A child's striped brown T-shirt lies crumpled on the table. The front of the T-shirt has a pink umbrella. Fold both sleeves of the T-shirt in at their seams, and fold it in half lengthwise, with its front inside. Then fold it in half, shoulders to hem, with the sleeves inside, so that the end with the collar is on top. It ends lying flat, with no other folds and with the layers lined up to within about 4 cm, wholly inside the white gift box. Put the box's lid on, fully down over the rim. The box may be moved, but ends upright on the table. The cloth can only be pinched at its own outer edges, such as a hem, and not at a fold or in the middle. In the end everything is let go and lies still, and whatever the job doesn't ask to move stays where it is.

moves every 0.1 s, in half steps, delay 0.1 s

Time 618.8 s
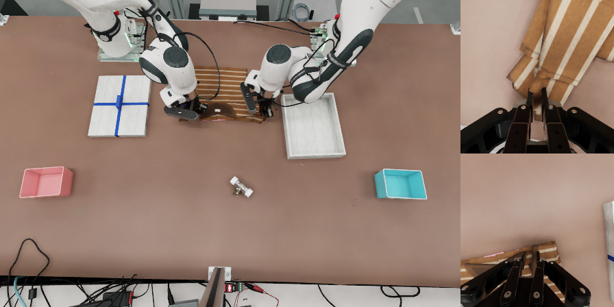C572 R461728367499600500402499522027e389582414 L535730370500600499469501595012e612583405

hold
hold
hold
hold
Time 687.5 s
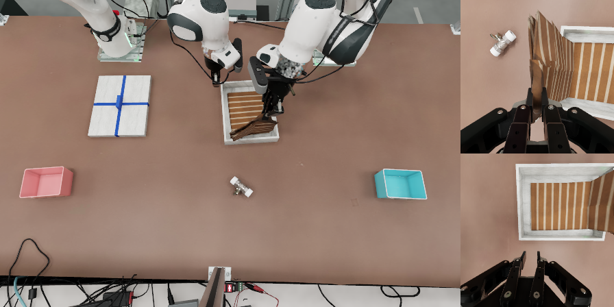C572 R482707393498600502505502400030e390576427 L528677338479592468482529594012e612566439

R321472480496540496500 L502516596465502497490
R352482481493546495500 L502518602466502499490
R386490483493546495500 L505518599469502499490
R413492482493542495500 L511518588470502500490
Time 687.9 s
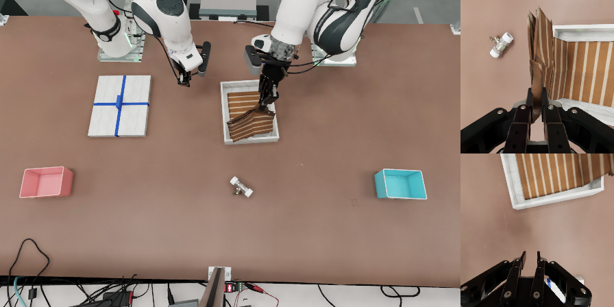C572 R454705392496600504484503401030e381567445 L526680350481587456484542589012e612565446

R429494482495542494500 L513518578473502500490
R436496478496546493500 L508528577475502499490
R436496478496546493500 L507536578476502498490
R436496475496548493500 L503542579476502498490
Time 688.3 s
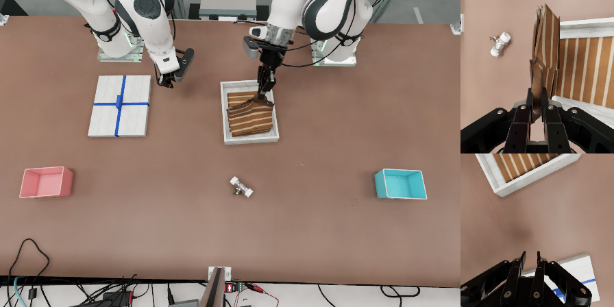C572 R439707391495600504462502407030e378565454 L526684362482582445485553584012e611565453

R433494475495548494500 L503544579478502496490
R435494473493546493500 L504546570479502495490
R433494475492546494500 L505548561480502494490
R433494475493546495500 L504550554483500494490
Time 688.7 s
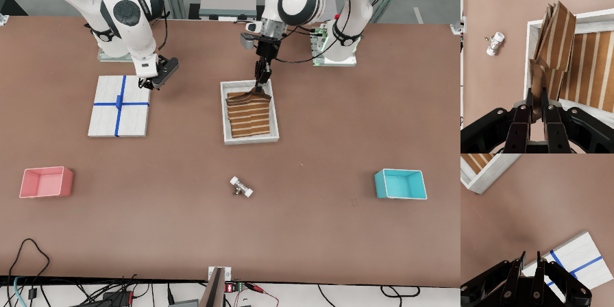C572 R426709389496600506441502420030e376565459 L525691373484576437487561578012e607566458

R433494475493546495500 L499554552487502495490
R408498471493560495500 L493572558492502497490
R381502466493576495500 L488590563494502497490
R359504462494584497500 L482596563
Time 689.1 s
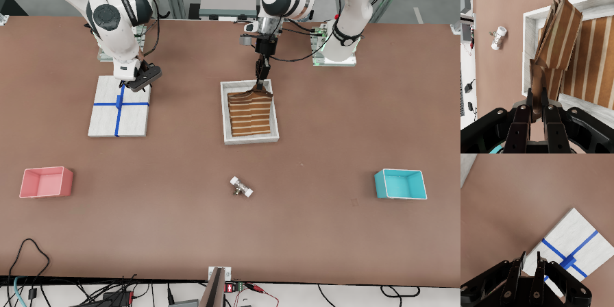C572 R411710388496600506421500439030e375564463 L528697379490568427491572569012e606566455

R347504461494588497500 L472600564510502502490e505550261
R368502464494578497500 L471588554515502505490e496552305
R390502463493570495500 L469568540514502506490
R429498468492550497500 L466544526511504509490
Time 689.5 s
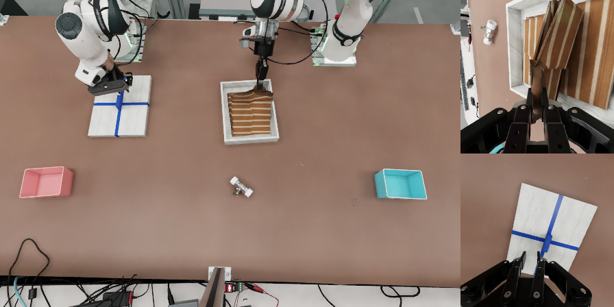C572 R387713386497600509402499478030e374564464 L529708386494567426493574567012e606569432

R455494469492534497500 L464522514505504512490
R484492471492518497500 L466506510502506511490
R501490472492508497500 L466500510500506511490
R508488473492504497500 L466500510500506511490
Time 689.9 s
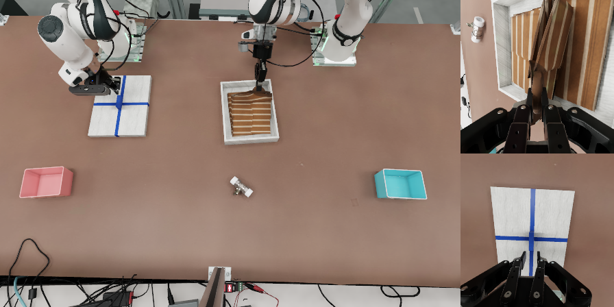C572 R378714385498600509400499497030e374564463 L529712387496570428493571570012e606573423

R511488474493500495500 L468500510500506511490
R511488474493500495500 L473502509501506510490
R509488478494500497500 L481504506503504506490
R511490482 L490506504
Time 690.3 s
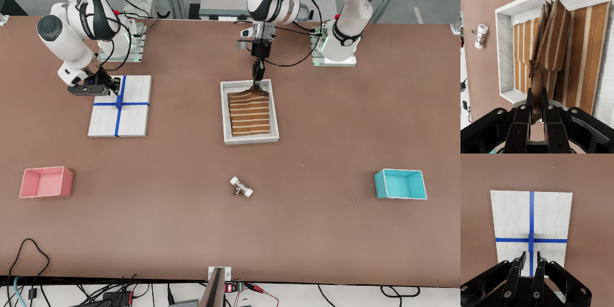C572 R378714384499600507400499498030e374564463 L526711388491568428492572569012e605573423

R509492486 L496506501
R507494493 L499506501
R506498497
R504500502
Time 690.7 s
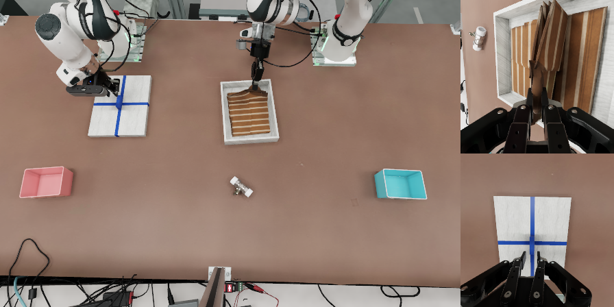C572 R379713382499600505400499499030e374564463 L525712388490569428491571570012e605574422

R503502503
R503502503
hold
hold
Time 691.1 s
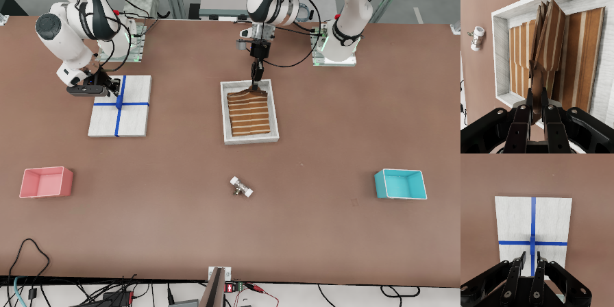C572 R379712381499600505400500498030e374564463 L525712389490570429491571570012e605574421

L501496499
L501496499
L501496499
L502496496
L502496496
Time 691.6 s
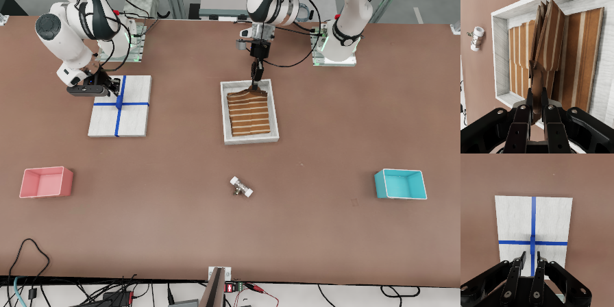C572 R379713382500600505400500498030e374564463 L525712389490570429491570571012e605574421

L503496497
L501496499
hold
L500496500
L500496500
R501530499500500500512 L500496500497500500515
R500558497500500500512 L500496500497500500515
R502576496499500499511 L500496500497500500515
R499586499 L500496500497500500505
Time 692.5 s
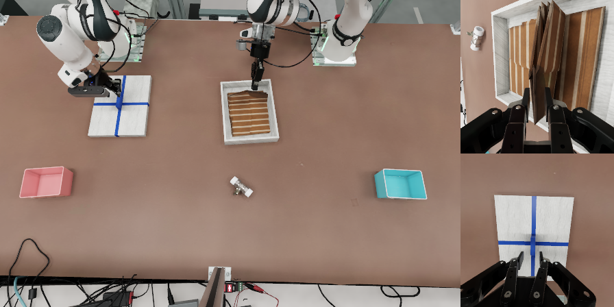C572 R380715382500600505400500498041e373564460 L525712389490570429491570571024e605574422

R496580501 L498470513
R493566501 L498444524500500500500
R493544498 L508442523503496500500
R495524494 L524448511503492500500
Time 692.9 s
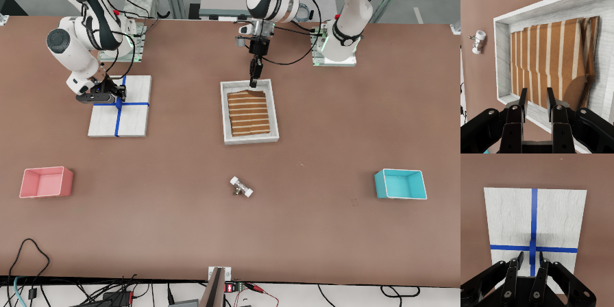C572 R380725382502600506400502497041e371565446 L522709391488571430491569572026e606572426

R498512491497502506500 L540466499501490499500
R498504489497502506500 L548478493500488497500
R498504491496500504500 L546476488496486498500
R498506491496500504500 L534466487494486503500
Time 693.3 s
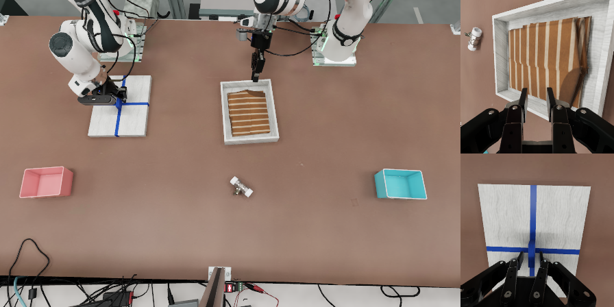C572 R380727383502600507400502498041e370565443 L525704393490575434490565575026e606566449

R496506493496500504500 L524464494498488504500
R496508493 L523468498504488504500
R497508494 L537474496511484506500
R497508494 L551478494518480508500
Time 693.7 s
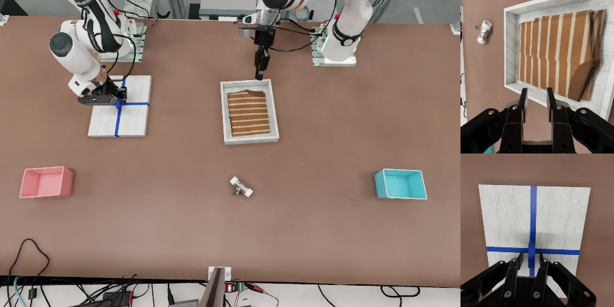C572 R380727382502600507400502497041e370565442 L528699392492573432487567573026e606567468

R497508494 L563480494521478508500
R497506494 L567480493521478508500
R497506497 L570480496521478508500
R499504499 L569482498521478508500
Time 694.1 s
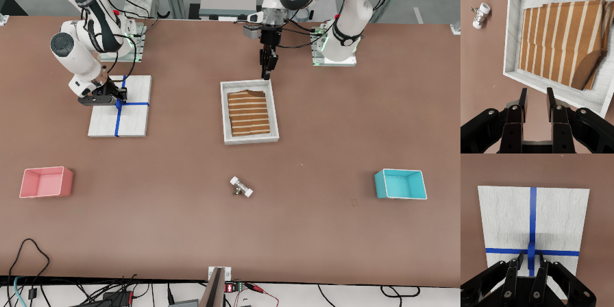C572 R379728382501600506400501497041e369566442 L535695390496578438478560577026e612567473

L606470494533466513500
L642458489545454516500
L676448484553446519500e670514534
L692444486559442519500e674526541
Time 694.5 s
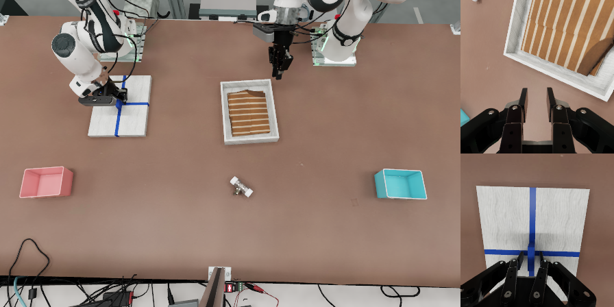C572 R379728381500600505400500498041e369566441 L547689386500586449462547580026e624567477

L674454500556448519500
L648466513549456517500
L604486524539468513500
L570504528532478508500
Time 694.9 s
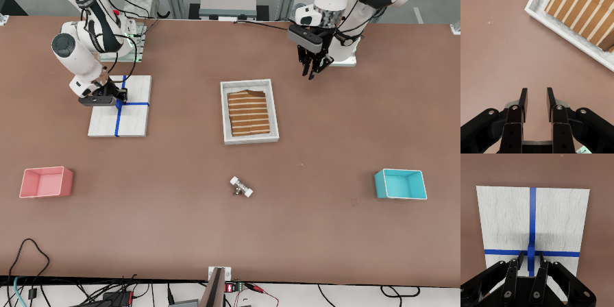C572 R379728381500600505400500498041e369566441 L572678380500595470438524575026e644570482

L540518531524488502500
L523526531521494499500
L514530527517496498500
L513528526517496498500
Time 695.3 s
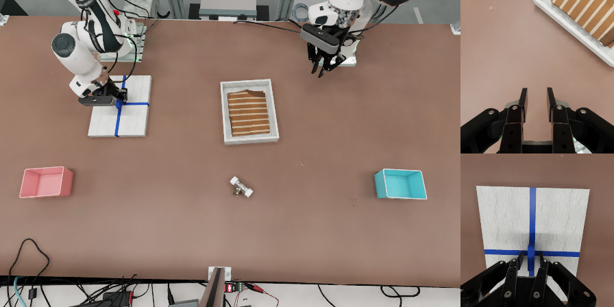C572 R379728381500600505400500498041e369566441 L577676380499597475433518572026e648572485

L513528526517498498500
L513528526517498498500
L511524520513498499500
L505518512508498500500
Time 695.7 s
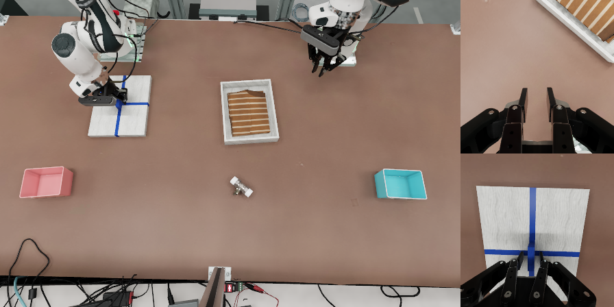C572 R379728381500600505400500498041e369566441 L578677382500598479432515572026e648572485

L500512506
L497508503
L496504498
L496502498
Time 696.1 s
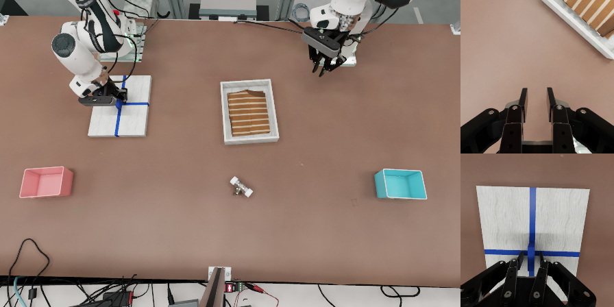C572 R379728381500600505400500498041e369566441 L579679384500598481432513572026e649572485

L494500497
L494498497
L496496496
L496496496
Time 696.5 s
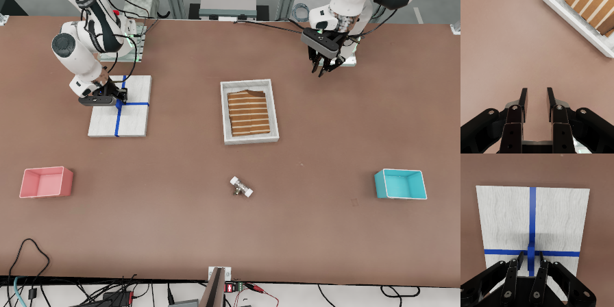C572 R379728381500600505400500498041e369566441 L579680384500598482432513572026e648572484

L497496494
L496496496
L496498496
L497498497
hold
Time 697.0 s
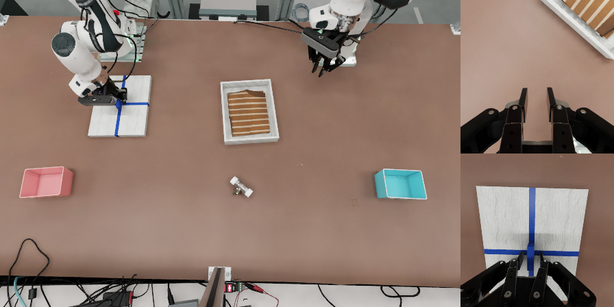C572 R379728381500600505400500498041e369566441 L578679384500598482432513572026e648572484

hold
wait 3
R500500500500500500460
R500500500500500500460
R500500500500500500460
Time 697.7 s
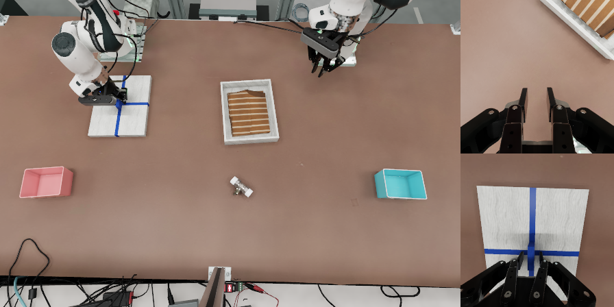C572 R379728381500600505400500497033e369566441 L578679383500598482432513572026e648572484

R500500500500500500474
R500500500500500500485
R500500500500500500485
R500500500500500500485
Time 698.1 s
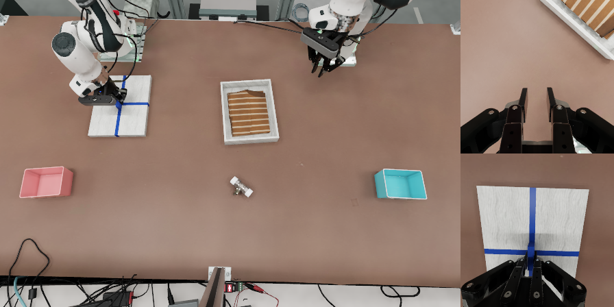C572 R379728382500600505400500497015e370566442 L578679383500598482432513572026e648572484

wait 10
R506474500
R514446501
R552428498
R587418491
R632422487
R666432485
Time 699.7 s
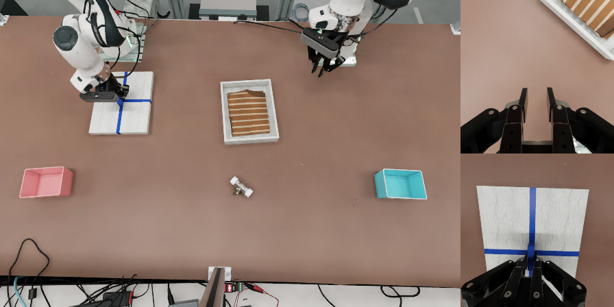C572 R385721382498600505400499497015e373565451 L578679383500598482432513572026e648572484

R689446486
R697454486503504494490
R700468484507504493490
R700478481507502493490
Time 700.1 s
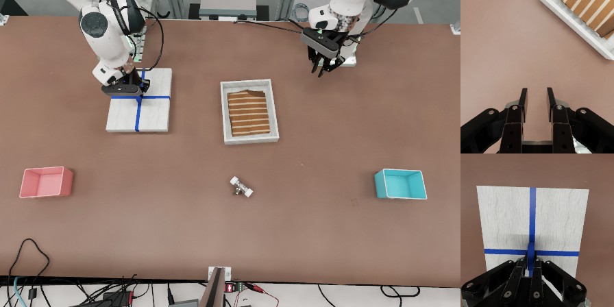C572 R410712381497600501400497497015e376565457 L578679383500598482432513572026e648572484

R703496478510500493490
R709508478512498492490
R713516480514498492490
R717518479516498491490
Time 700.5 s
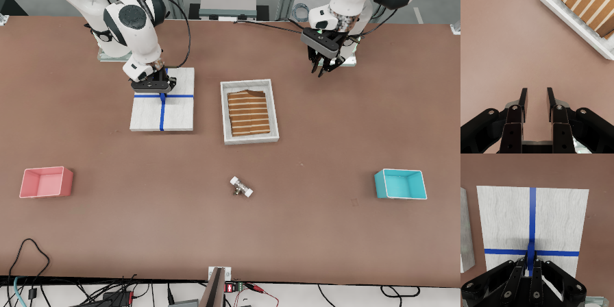C572 R436708379496600498400495495015e378566448 L578679383500598482432513572026e648572484

R717518479516500491490
R716518477514500492490
R712518476514500495490
R709518473513500496490
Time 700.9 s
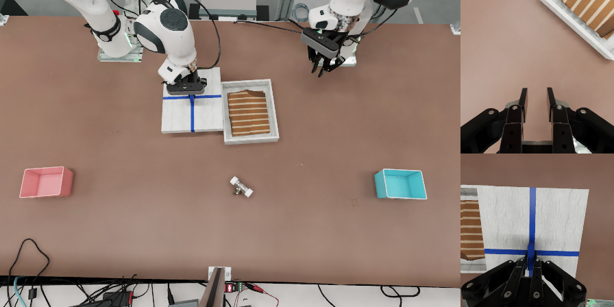C572 R465709379498600500400498493015e383572428 L578679383500598482432513572026e648572484

R702520471511500498490
R692524469511500498490
R675530469510502499490
R660534469510504499490
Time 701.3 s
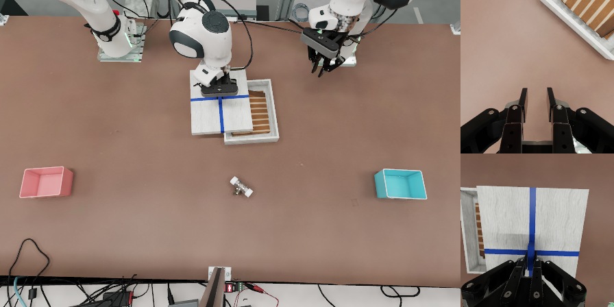C572 R492708378499600501400499491015e395584416 L578679383500598482432513572026e648572484

R636536470508504500490
R614536471508504500490
R583532472508504500490
R560528474508504500490
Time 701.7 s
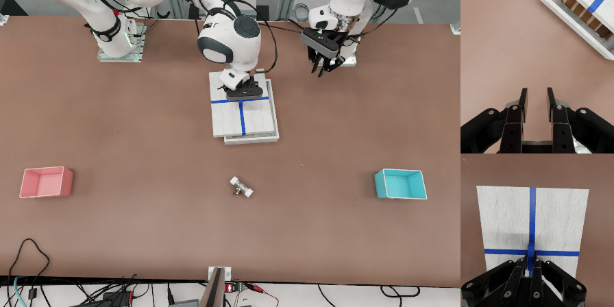C572 R512710377499600502400500490015e407595411 L578679383500598482432513572026e648572484

R535524476506504500490
R518520478506504500490
R508520482506504500490
R502518485507504502490
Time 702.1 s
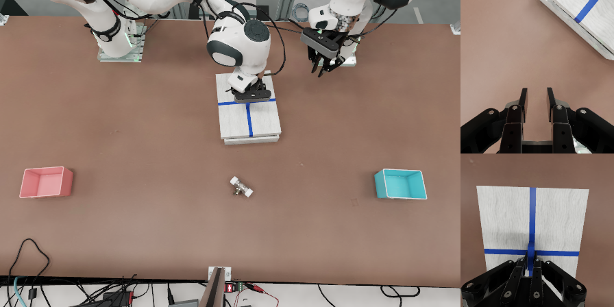C572 R517711375500600502400500490015e411600410 L578679383500598482432513572026e648572484

R501518486507504502490
R501518486507504502490
R505518487506504500490
R506516492
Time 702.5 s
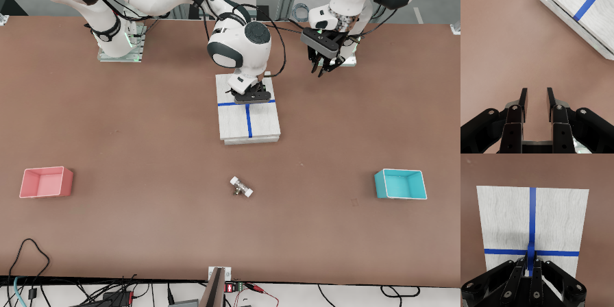C572 R517712374499600503400499491015e412601409 L578679384500598482432513572026e648572484

R504510496
hold
R499494501
R497490506
